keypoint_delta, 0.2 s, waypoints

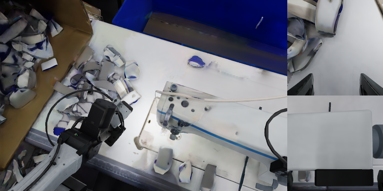R 362 503 104, 16 89 44, 94 0 -35, 98. L -101 751 265, 18 82 54, 77 23 -60, 54. Camera 812, 0 90 43, 100 0 0

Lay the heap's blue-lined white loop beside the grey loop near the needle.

R500500500496500501504500498 L509483539522486501543486510
